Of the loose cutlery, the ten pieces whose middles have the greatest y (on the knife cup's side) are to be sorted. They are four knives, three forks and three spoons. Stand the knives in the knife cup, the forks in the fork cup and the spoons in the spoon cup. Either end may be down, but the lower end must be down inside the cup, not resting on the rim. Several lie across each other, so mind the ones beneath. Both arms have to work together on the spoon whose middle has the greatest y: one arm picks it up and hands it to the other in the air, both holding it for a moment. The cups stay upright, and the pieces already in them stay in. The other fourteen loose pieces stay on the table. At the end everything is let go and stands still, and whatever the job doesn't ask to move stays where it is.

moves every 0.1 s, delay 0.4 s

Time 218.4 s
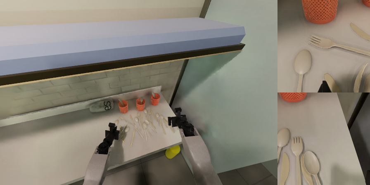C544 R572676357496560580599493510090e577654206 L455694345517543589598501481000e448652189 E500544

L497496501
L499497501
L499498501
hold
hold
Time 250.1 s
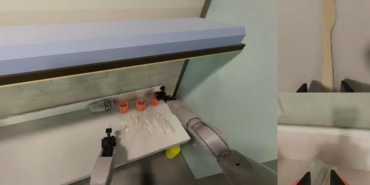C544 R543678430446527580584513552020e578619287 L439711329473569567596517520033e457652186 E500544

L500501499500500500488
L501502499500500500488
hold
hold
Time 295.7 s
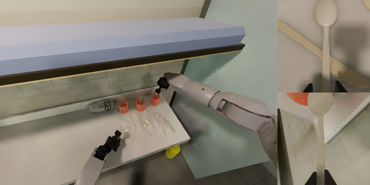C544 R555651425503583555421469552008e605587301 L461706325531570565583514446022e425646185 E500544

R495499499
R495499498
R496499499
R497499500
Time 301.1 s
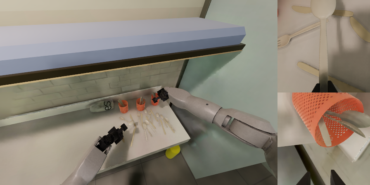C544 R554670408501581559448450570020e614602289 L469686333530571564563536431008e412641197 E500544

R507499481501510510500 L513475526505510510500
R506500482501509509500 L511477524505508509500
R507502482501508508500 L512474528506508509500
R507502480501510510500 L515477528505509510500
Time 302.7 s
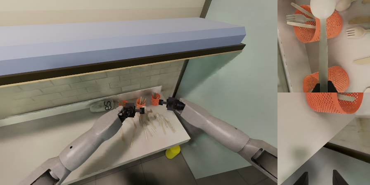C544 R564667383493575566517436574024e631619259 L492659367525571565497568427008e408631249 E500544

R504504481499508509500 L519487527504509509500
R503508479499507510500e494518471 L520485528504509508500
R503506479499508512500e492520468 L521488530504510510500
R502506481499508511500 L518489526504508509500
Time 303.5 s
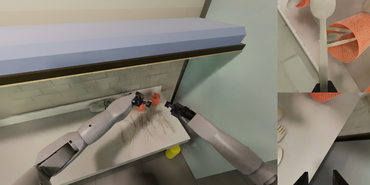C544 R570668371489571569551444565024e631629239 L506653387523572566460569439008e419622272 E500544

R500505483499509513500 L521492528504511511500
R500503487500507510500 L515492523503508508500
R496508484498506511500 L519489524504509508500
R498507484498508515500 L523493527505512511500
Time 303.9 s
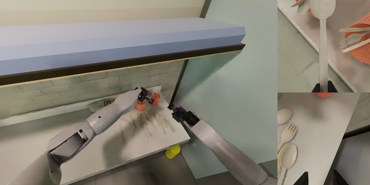C544 R572671364486570570566454560024e628635229 L513651397522572566444565448008e427617281 E500544

R500502490499507510500 L514493522504507508500
R497506488498506511500 L517491520503508507500
R497504489498507513500 L520494519503511510500
R501501492499506510500 L511497518503508509500
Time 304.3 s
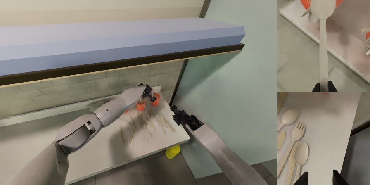C544 R573672359483569571578466552024e623639220 L519650405522572566429558460008e434612289 E500544

R497505491499505510500 L513492516503507507500
R497503493499505511500 L513496513503508508500
R499501494499506510500 L511495515503507508500
R497501495499504507500 L510495511502506505500
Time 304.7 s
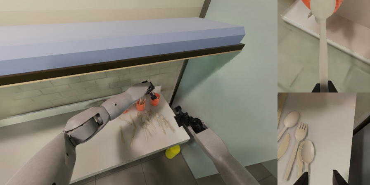C544 R575672356481567571588479543024e617644213 L524651413520572566418549471008e442606295 E500544

R498500496500503505500e499500495 L508496508501504504500
R499500498500502504500e503499496 L506497508501503503500
R502499498500502503500 L506498507501503503500
R501499498500502504500 L507497506501504503500
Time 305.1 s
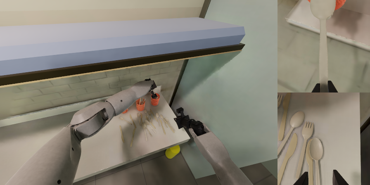C544 R574674353477566572592491538024e611646208 L528649418520572567411542481008e448602299 E500544

R501499497500502504500 L507497507502504503500
R499500498500501503500e502499497 L506496506502503503500
R498499499e504498499 L504497503
R501497501 L503497501
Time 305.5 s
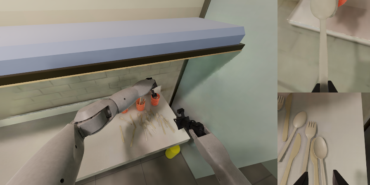C544 R574675351477566572594496535024e610646206 L530649421519572566408538486008e451599301 E500544

R500497501 L501498501
R500497502
R500497502 L501498501
R500498501 L501499500
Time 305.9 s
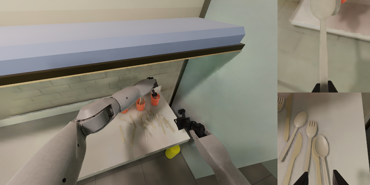C544 R574675350476565572594499533024e610647205 L532649422519572567407535489008e453598302 E500544

L501499500
hold
hold
hold
L502509499
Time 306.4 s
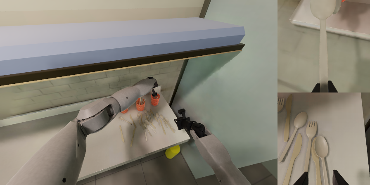C544 R574675351476565572594499533024e610646205 L532649423519572567407535489008e454598302 E500544

L503517498
L504530496
L505537496
L503533494
L503531494
L502526497
L503519497
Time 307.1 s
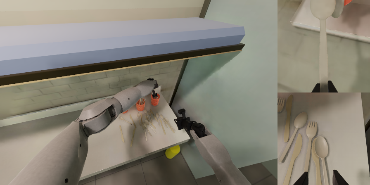C544 R574675351476565572594499533024e610646205 L533653424520571568407535491008e456599301 E500544

L503516497
L501517498
L500518498
L500516497
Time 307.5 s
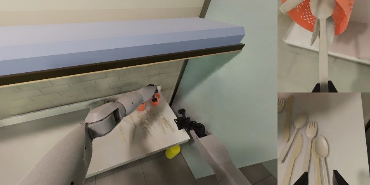C544 R574675351476565572594499533024e610646205 L534665422519572567406534491008e461602299 E500544

L501512497
L501510498
L500510498
L500511498
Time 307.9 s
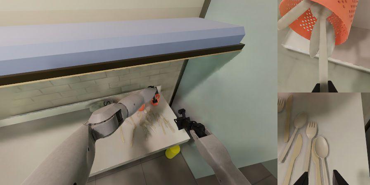C544 R574675351476565572594499533024e610646205 L535669422520571567407535490008e464604299 E500544

L500512497
L500509498
L500505498499499499514
L499503499500499499514
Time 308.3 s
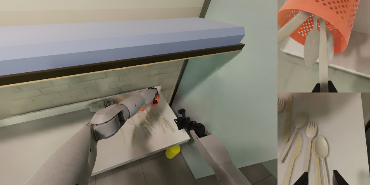C544 R574675351476565572594499533024e610646205 L536672422520571567407535490008e465604298 E500544

L499504499500499500510
L499504498
L499503498
L499502499
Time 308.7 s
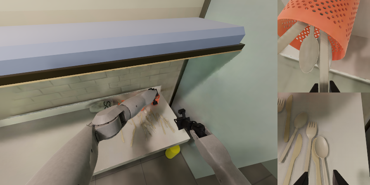C544 R574675351476565572594499533024e610646205 L536674421520571567407535490015e467605298 E500544

L498502499
hold
hold
hold
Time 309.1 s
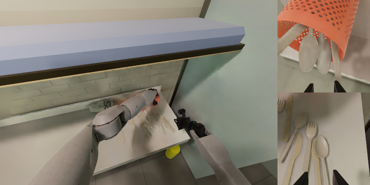C544 R574675351476565572594499533024e610646205 L536675421519571567407535490020e467605298 E500544

hold
L497497495499499498500
L493493489499497497500
L483491481499493493500
L473493476498490492500
L475498482498493494500
R495500501e508497504 L475501481498494495500
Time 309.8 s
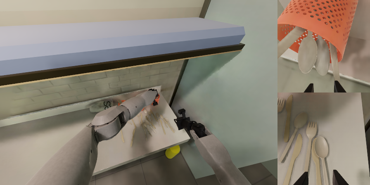C544 R574675351476565572594499533024e610646205 L536674419519572567407535489020e464606297 E500544

R489500502500499501500e508497506 L474497478498492493500
R488499502 L480495474498493492500
R485498505500497500500 L472500475498493493500
R478500505499495500500 L471500475498492492500
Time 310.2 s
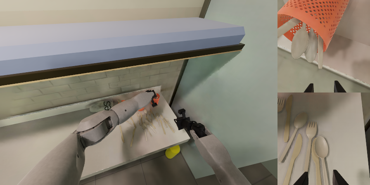C544 R574675351476565572595499533024e611646205 L528671412518571568413543478020e449611293 E500544

R475501505499495501500 L469501476498492493500
R477502505499496501500 L470502475498492493500
R476504505499496500500e502499515 L472500474498492493500
R476503505499496500500e504498516 L474500475498493493500
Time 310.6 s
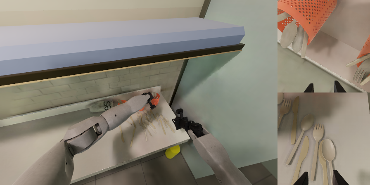C544 R568674351473565571593500536024e612646208 L521669402519571568421552468020e437615286 E500544

R477502506499495500500 L473501475498493493500
R482502508500496500500 L470502475498492493500
R481502507500496500500 L471502476498492493500
R476504504499496500500 L472503475498492493500
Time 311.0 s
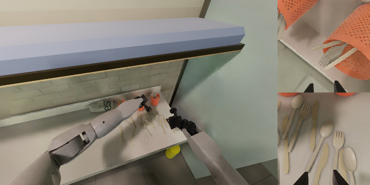C544 R559675352468565569591501541024e611646212 L511669395518570569430558459020e426619279 E500544

R475505504499495500500 L472502473498492493500
R475503505499495501500e499498517 L474502475498493493500
R476503506499496501500e500497518 L472503475498492493500
R476503508500496500500 L471502475498492492500
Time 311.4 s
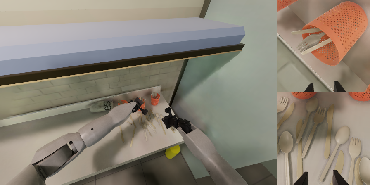C544 R549677354463566566588502548024e611646218 L499668384518570569443565449020e414622268 E500544

R482504508500496500500 L474502476499493493500
R479504507500496500500 L473504475498492493500
R473505506499495500500 L472504474498491492500
R474504504499496501500 L477503477498493493500
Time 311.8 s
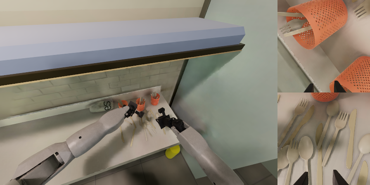C544 R537679354457566561584505554024e609646223 L489668375518570570457569442020e405623258 E500544

R474503506499496501500 L475505476498493493500
R473506506499495500500e495497521 L474502476498492492500
R478505506500496500500e499495520 L478503478498493494500
R479502508500495500500 L476505477497493494500
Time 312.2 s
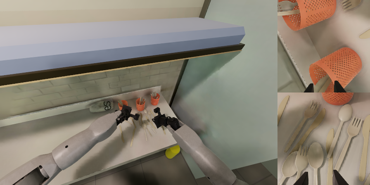C544 R529681355454567558581505559024e607646229 L479668366518569570472572437020e398623247 E500544

R479504509500495500500 L475503476498491491500
R483504508500497500500 L481502480499493493500
R478503506500496501500 L479507477497493494500
R472507504499494500500 L476505476497491491500
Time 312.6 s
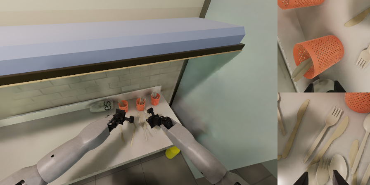C544 R518684356449567553576507564024e604645235 L470668358517569571486573433020e391622237 E500544

R480506504499496500500 L482503482499494493500
R481502507500496500500 L481508478498494494500
R478506506499494500500e492495520 L478506475497491490500
R475508508499493500500e490493524 L473505472497488488505e494498460
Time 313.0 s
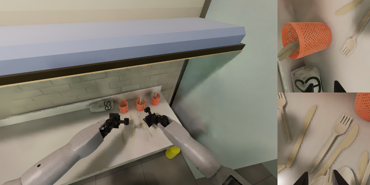C544 R511686358446568550573508568024e601645240 L461668351517568571503572431020e386621227 E500544

R476507509499494500500 L473508470496489489505e495497458
R475506507499494500500 L474509469496488488500e497498457
R474507505499493500500 L474508469496487486500e499497457
R477509505499493500500 L474508469496487486500e501497456
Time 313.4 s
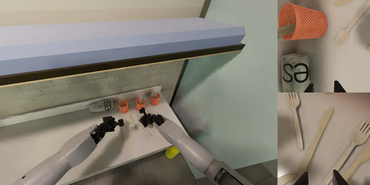C544 R502690359442569544567509574024e597644246 L453668345517567572520570431021e383620216 E500544

R480509506499493500500 L474508470497487485500e503498456
R483508506499494500500 L477508470497487485500e507500456
R484508506499494500500 L478509470496486485500e510502457
R485509505499493500500 L480509472496486485500e514504459
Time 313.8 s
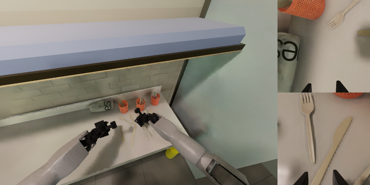C544 R493694360438569537560511579024e592642254 L443669337516567573539563433024e382619203 E500544

R486511504499493499500 L482508475497487485500e516506462
R489510505500495499500 L486508477497489486500
R491510504500496499500 L488507480497489487500
R493510502 L489505483498489488500
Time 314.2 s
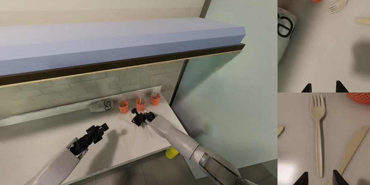C544 R486698361434569529552514584024e587640260 L434670328515566573561552440024e384619189 E500544

R495511502 L488504485498489488500
R496510501 L490504486498489487500
R497510500 L490504487498489487500
R498506500 L491504488498489488500
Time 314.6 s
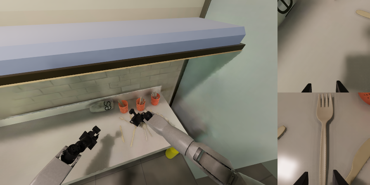C544 R482702362433570524546514588024e583638264 L427672321515566573578537450024e390621177 E500544

R499502501 L492504489498490489500
L495503493499493492500
L496502495499493493500
L496502495499493493500
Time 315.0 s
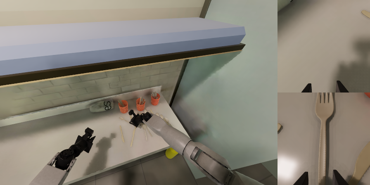C544 R481706362433570524546514588024e580638265 L422673317515565574589524461024e397624170 E500544

L494501495500492492500
L498502496500495495500
L498502496499496496500
L496501496499496495500
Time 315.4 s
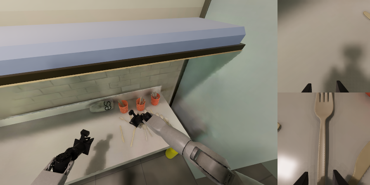C544 R481706362433570524546514588024e580638265 L420674313515565575595510472024e405627165 E500544

L495500497500497496500
L498501498
hold
hold
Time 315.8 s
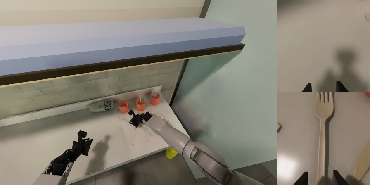C544 R481706362433570524546514588024e580638265 L419675312515564575598503479024e410629163 E500544

hold
R498501499
R497502499500502500500
R496503499
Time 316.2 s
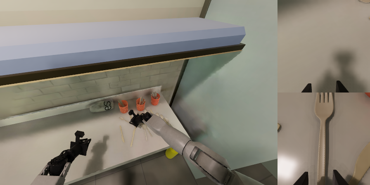C544 R481706362433570524546514588024e579638265 L416674311514564576598501481024e411630162 E500544

R495504498500503501500
R496508497
R498511497
R500511498
R500509499
R500506499
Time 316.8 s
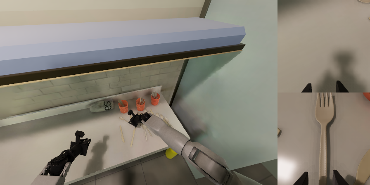C544 R479706363433570526547513587024e578638265 L417674311514564576598501481024e411630162 E500544

R500505499
R500505499
R500506499
R500505499
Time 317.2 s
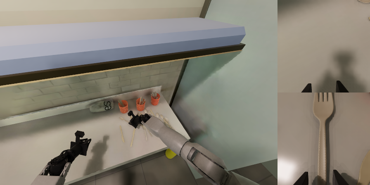C544 R479710363433570526548513586024e576638264 L417674311514564576598501481024e411630162 E500544

R500503499
R500503498
R500503498499501500476
R500503498499501499476
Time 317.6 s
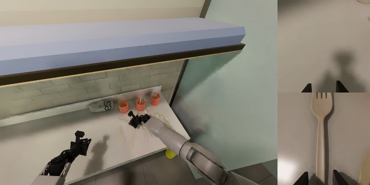C544 R479711363433570527549513586024e576638264 L417674311514564576598501481024e411630162 E500544

R499502498499501500490
R500502499500500500493
R501502499500500500493
R502502499500501500493
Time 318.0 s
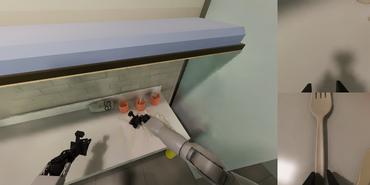C544 R479711363433569527549514586010e575638264 L417674311514564576598501481024e411630162 E500544

R502502500
hold
hold
hold
R502491500500500499506 L507500500
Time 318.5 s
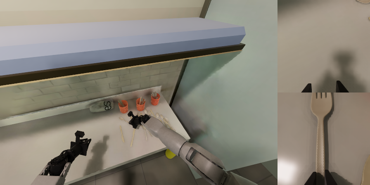C544 R478711362433569527549514586008e575638264 L417674311514564576598501481024e411630162 E500544

R502481500 L514500500501500500500
R504469500502498499500 L521501500503501500500
R506461505505497498500 L523500500504502500500
R507461507506497497500 L520500501503502501500
R507461510511495495500 L523501501504502501500
R507458511515492493500 L528501501505502501500
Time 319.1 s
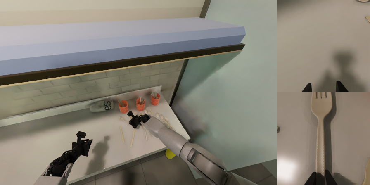C544 R478708361434570526549514586008e577639264 L420675311515563576598500481024e412630161 E500544

R508458513515491491500 L532503500505502501500
R511458516515491490500 L531503500505502501500
R511459519515491490500 L529503501505502501500
R510460519515491490500 L529503502506502501500
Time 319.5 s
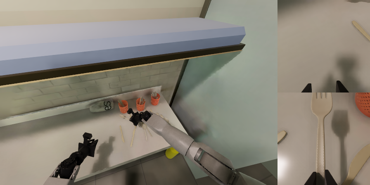C544 R481696362437571530544502590008e585637265 L430676311516559579598502478024e416631160 E500544

R511463519514491489500 L530504502505502502500
R511464518513491489500 L530504502505502503505
R512464520512490488500 L529504502503501504506
R512465522512490488500 L528505502501500505500
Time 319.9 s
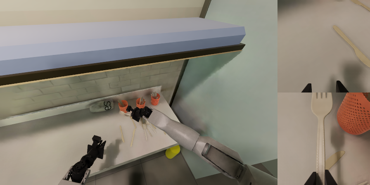C544 R485684366443573537532478592009e593631271 L443678310519554582597505475024e420633159 E500544

R512466523512490488500e510475521 L528505503498498505500
R512467523512490488500e509475520 L527505503497498504500
R511472520511490488500 L526504503497498503500
R511474519510489487500 L524505503497497503500
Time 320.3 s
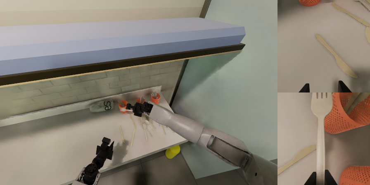C544 R489674372451576542514459590009e598622279 L456679310519550584596510473028e425635159 E500544

R511472523510489487500 L523505503496497503500
R512471525510490486500 L523505503496498502500
R511474524509490486500 L520505504496498502505
R512477523508489486500 L518507503496497503505
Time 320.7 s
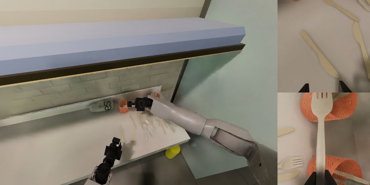C544 R494666379458578547493445583009e602613286 L467683310513556582596514475029e431639161 E500544

R512480524507489486500 L517507503495497502500
R512480524507489486500 L518507502495497501500
R510481523506489486500 L514508503496497502500
R509483521506489485500 L512509503496498502500
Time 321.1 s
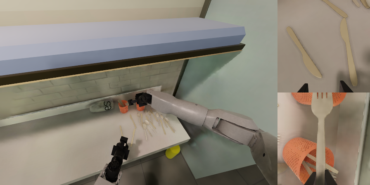C544 R498659386466579551470439574009e603603293 L476685310509561579596516477031e439642164 E500544

R506484520505489485500 L510510502496498502500
R506485519504488485500 L507510502497498502500
R506486520504488486500 L506511502
R507487520504488486500e489490508 L504511502
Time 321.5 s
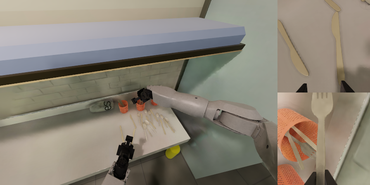C544 R505656394475581553447443562009e603593299 L482689310505566575596516479033e446645166 E500544

R507489518503488485500e488494506 L500510502
R504494514501490487500 L499508502
R501497507500493491500 L499505502
R500495507501493492500 L499502502
